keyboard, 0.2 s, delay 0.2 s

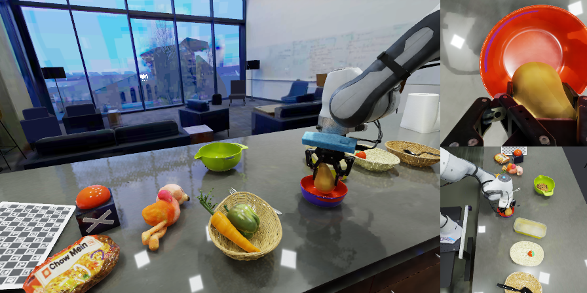R 329 363 616, 0 100 0, -76 0 65, 61. Camera 421, -2 35 94, 100 5 0

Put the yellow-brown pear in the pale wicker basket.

> d11 r34 w9 q1 x40
